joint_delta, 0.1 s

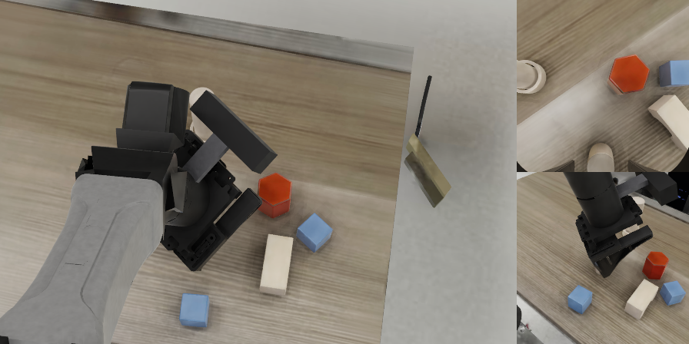R joints 5 76 40 -35 16 39, 237 0 27, 33 -25 -91, -59 -81 1, 60. Camera -18 -127 827, 39 8 -92, 19 -98 0

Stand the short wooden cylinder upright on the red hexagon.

R496516498515501496494
